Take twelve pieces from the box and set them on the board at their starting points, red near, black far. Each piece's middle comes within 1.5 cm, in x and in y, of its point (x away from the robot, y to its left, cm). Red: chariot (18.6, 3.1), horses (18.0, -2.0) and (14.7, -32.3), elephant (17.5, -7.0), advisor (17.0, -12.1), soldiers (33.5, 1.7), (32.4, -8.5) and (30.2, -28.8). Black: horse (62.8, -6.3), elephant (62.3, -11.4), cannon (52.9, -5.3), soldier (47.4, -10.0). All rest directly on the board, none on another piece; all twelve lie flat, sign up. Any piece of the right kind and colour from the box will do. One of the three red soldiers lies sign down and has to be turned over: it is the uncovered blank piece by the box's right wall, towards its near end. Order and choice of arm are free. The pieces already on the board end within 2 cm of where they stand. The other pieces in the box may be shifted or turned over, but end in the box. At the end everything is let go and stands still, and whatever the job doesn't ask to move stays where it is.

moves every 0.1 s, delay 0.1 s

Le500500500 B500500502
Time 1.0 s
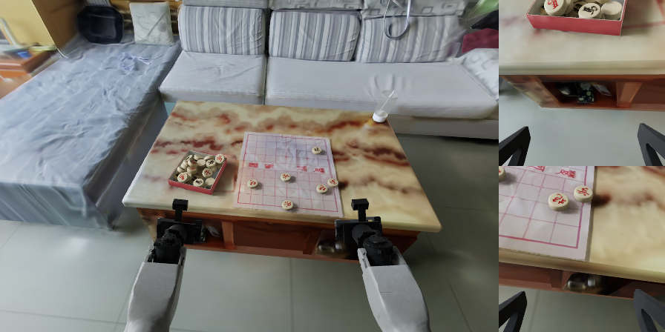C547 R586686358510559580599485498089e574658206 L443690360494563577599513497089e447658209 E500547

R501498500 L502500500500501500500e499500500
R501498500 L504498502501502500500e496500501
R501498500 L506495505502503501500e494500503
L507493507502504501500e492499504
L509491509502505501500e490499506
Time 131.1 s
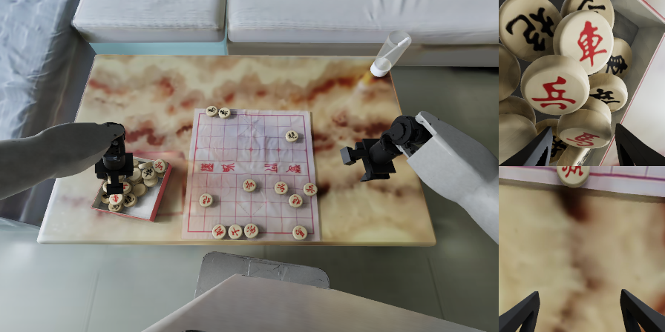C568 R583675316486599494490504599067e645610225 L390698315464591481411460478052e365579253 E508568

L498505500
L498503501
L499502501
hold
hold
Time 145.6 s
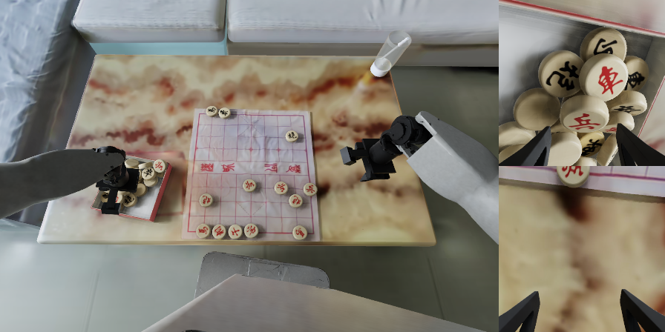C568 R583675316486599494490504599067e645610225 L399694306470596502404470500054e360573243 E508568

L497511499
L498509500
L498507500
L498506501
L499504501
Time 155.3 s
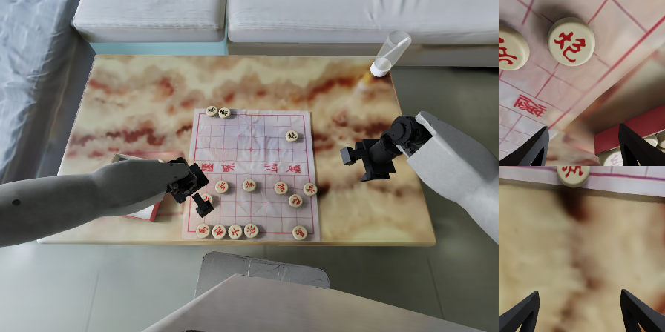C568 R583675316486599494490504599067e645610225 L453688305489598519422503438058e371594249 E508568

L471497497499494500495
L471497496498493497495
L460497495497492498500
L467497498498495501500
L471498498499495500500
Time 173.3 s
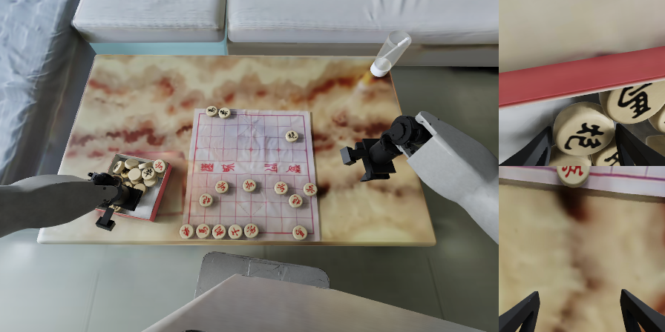C568 R583675316486599494490504599067e645610225 L401706299488598513405484528052e358572238 E508568

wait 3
L500500500500500500495
L499500500500500500495
L500500500500500500490
L500500500500500500490
L500500500500500500490
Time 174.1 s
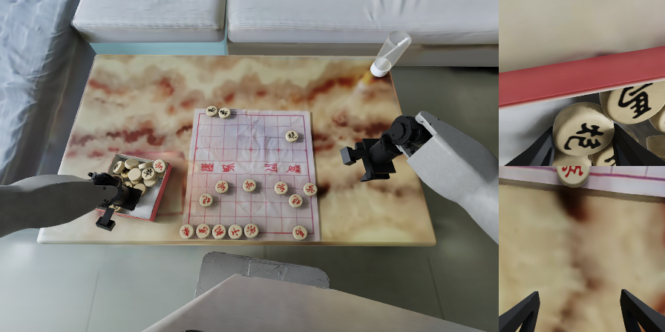C568 R583675316486599494490504599067e645610225 L401706299488598513405485529046e358572238 E508568

L500500500500499500495
L500500500500500500495
L500496503500500500495
L500492505500500500505
L500489505
L500488503
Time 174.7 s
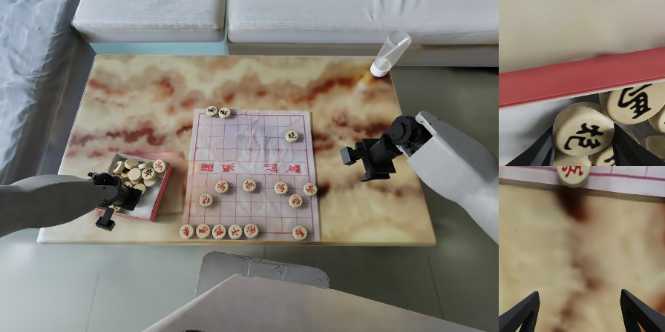C568 R583675316486599494490504599068e645610225 L401705299488598512405485528046e358571238 E508568

L500482502
L500477502
L499473502
L498473503
L498482502
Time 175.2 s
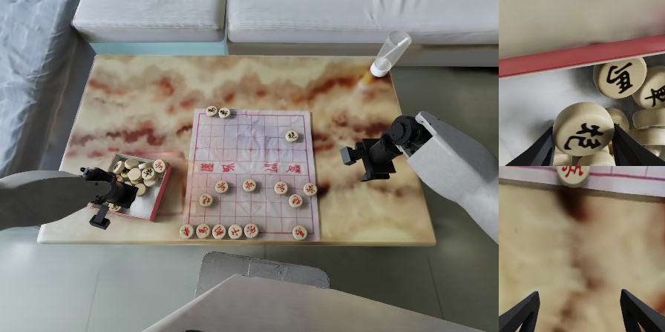C568 R583675316486599494490504599068e645610225 L401697299488599512405485528046e356566236 E508568

L499492501
L499498500
hold
hold
L511497510500497500500
L522495521500494500500
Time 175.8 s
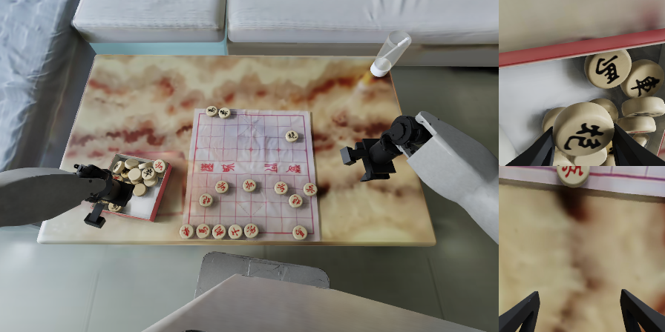C568 R583675316486599494490504599068e645610225 L400693299487598512405484527046e356564236 E508568

L526496524501496499500
L527497526501496499500
L525498524500495500500
L527498527500494500500
L523499521501496500500
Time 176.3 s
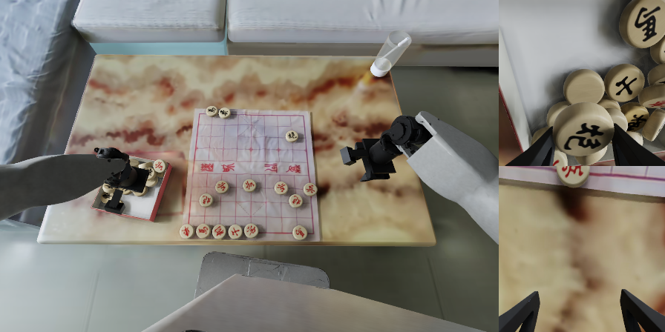C568 R583675316486599494490504599068e645610225 L412692309485598510403484518046e359572242 E508568

L524499522501496499500
L524499524500494500500
L526499529500493500500
L525499523501496499500
L525499522501496499500
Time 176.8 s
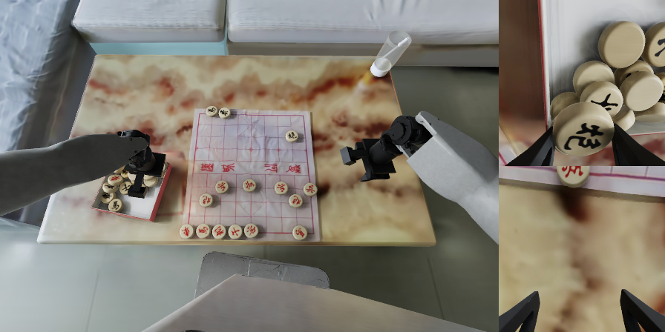C568 R583675316486599494490504599068e645610225 L423691320484598509402483509046e365582250 E508568

L523500524500494500500
L526501529501493501500
L525500522501496499500e516512521
L525499523501496499500e516510521
L523498527501494500500
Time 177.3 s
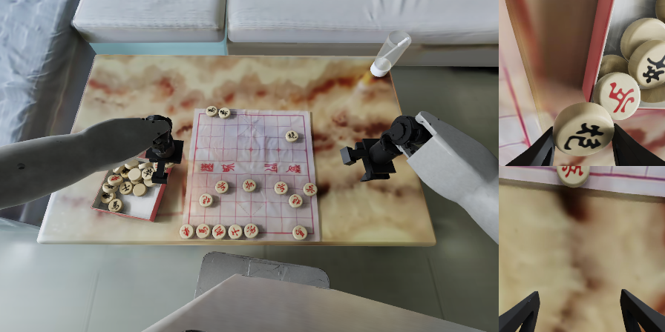C568 R583675316486599494490504599068e645610225 L435692330483598507401483501046e374591259 E508568

L525498533502492501500
L525499522501495499500
L525500521501496499500
L523501524500494500500
L525501529500492501500
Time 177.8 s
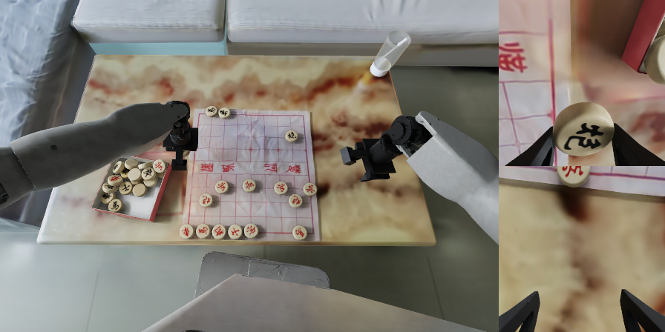C568 R583675316486599494490504599068e645610225 L445692340482598505402482492046e383597268 E508568

L525499523501495499500
L526500522501496499500
L524503523501494500500
L523504528501492501500
L530508525500494499500
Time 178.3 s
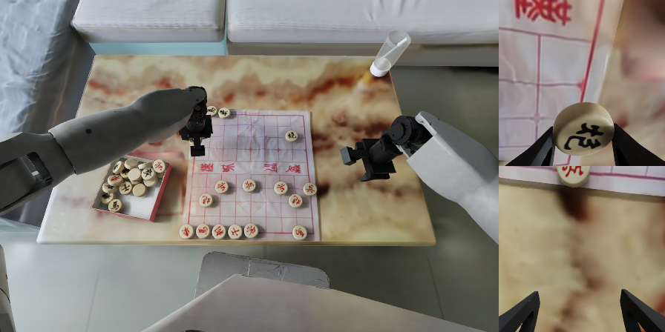C568 R583675316486599494490504599068e645610225 L455693352480598503404481481046e394603276 E508568

L528509523500495499500
L518508517501495500500
L509512508501496500500
L501515504
L497514502500498501500
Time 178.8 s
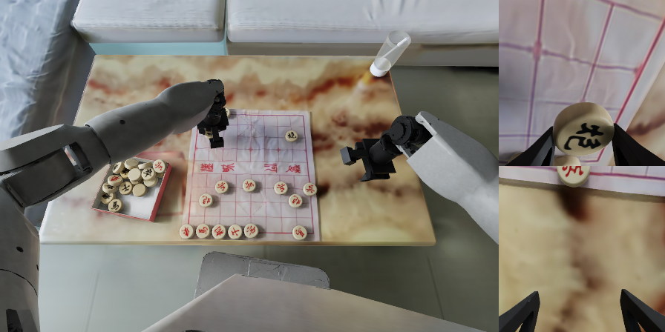C568 R583675316486599494490504599068e645610225 L465697360481598503405482475046e406608282 E508568

L498511501
L500511500
L502510500
L500509499
L499509499
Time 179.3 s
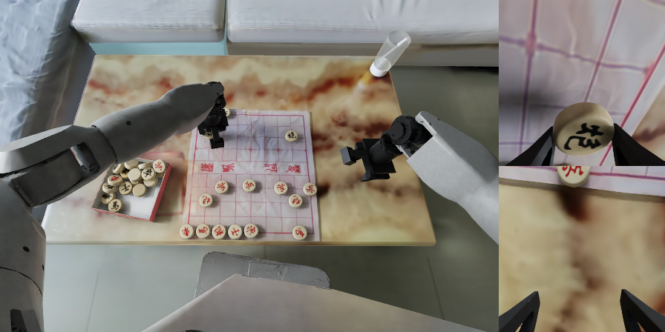C568 R583675316486599494490504599068e645610225 L464701361480598503405482473046e408610283 E508568

L499507500
L499506499
L500506499
L499505500
L499504500
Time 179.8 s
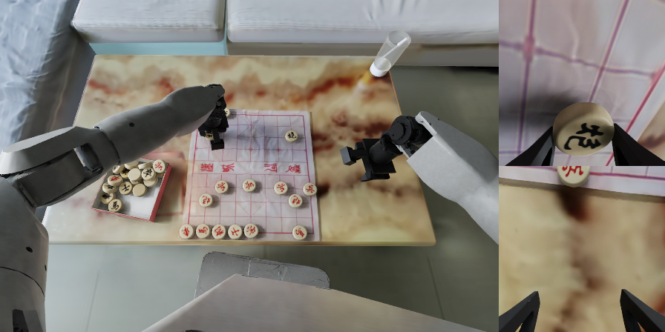C568 R583675316486599494490504599068e645610225 L464704361480598503405482473046e409610283 E508568

L499502500500499500522
L499502500500499500522
L499502500500500500515
hold
hold
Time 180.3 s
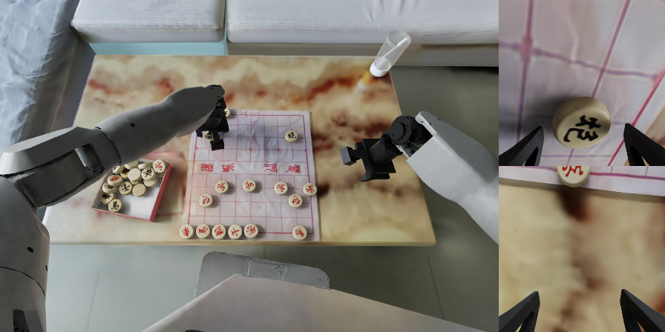C568 R583675316486599494490504599068e645610225 L464704361480598503405482473066e410611283 E508568

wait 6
L500495502
L500490505
L500487505
L501487503
L502478503501498499500
L501472503502495498500
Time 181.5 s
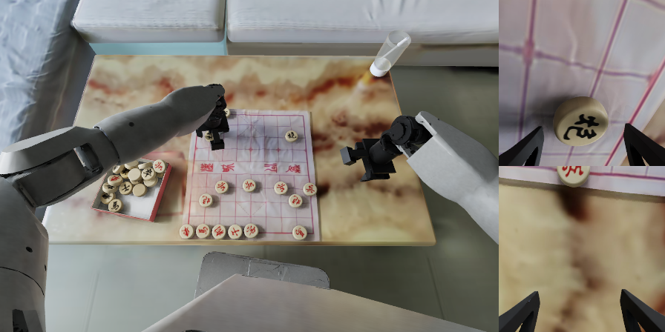C568 R583675316486599494490504599068e645610225 L464702360480598502406481473066e408610282 E508568

L493472495504489495500
L484476488505485494500
L475482481505483494500
L470492474504483494500
L471497471504483493500
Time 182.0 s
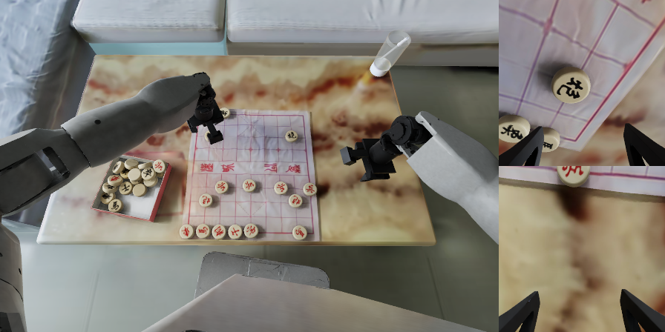C568 R583675316486599494490504599068e645610225 L461689358489599507413494452066e397605277 E508568

L473495473504483493500
L472494476504482494500
L472495476504482494500
L472496474504483494495
L472497472504483494495
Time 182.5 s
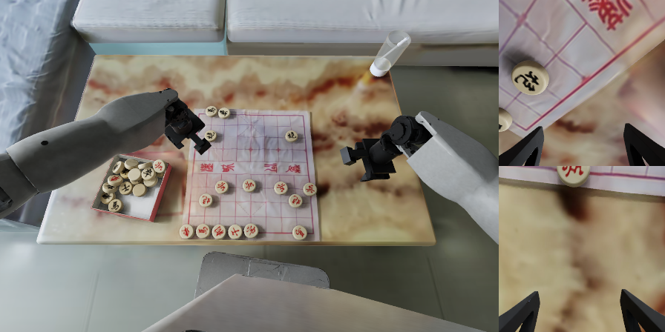C568 R583675316486599494490504599068e645610225 L450687346499599513432509427066e381600262 E508568

L471497473504483494490
L472496474504483494490
L471497474504483494492
L472497474504483494500
L471498473503483494500
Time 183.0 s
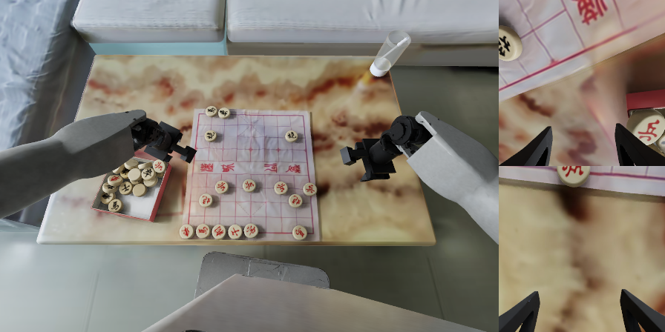C568 R583675316486599494490504599068e645610225 L438685335507597523459524412052e368590248 E508568

L472498472503483494500
L473498475503485495500
L476500477503487496500
L481500482502489497500
L489499489501495499500
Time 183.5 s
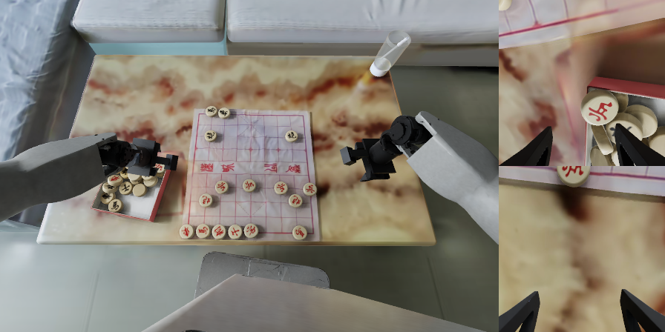C568 R583675316486599494490504599068e645610225 L427684325510594532487534407052e360577238 E508568

L493503494501495498500
L495505497502493497500
L494506497502492497500
L496507498501496499500
L497507500
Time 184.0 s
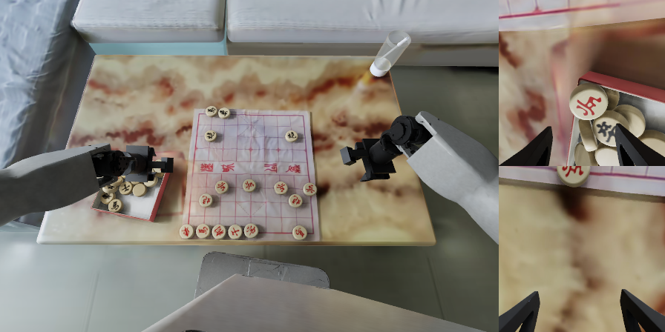C568 R583675316486599494490504599068e645610225 L425686322511592536498537407052e358574236 E508568

L499506503
L502505502
L502504502
L501504502
L501502502
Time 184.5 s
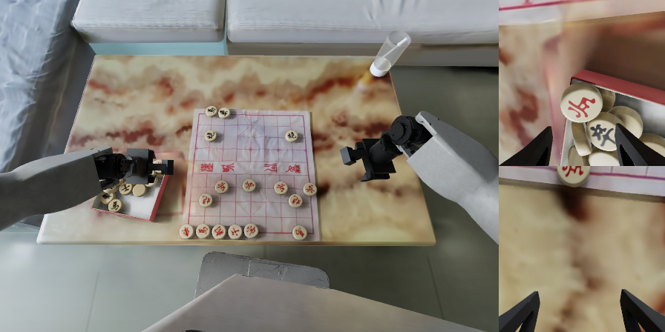C568 R583675316486599494490504599068e645610225 L424689322510593536499536407052e359576235 E508568

hold
hold
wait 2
L501504503500499502500
L501510505500497504500
L503513506500496505500
